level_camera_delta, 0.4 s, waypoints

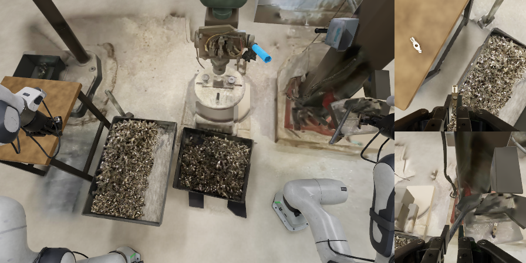R 551 676 358, 1 74 67, 100 4 -6, 16. L -574 749 345, 0 100 9, 92 -4 39, 10. Camera 1319, -3 91 41, 100 4 0

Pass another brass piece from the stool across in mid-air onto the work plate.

R335489483495435508518 L661500458517564495490
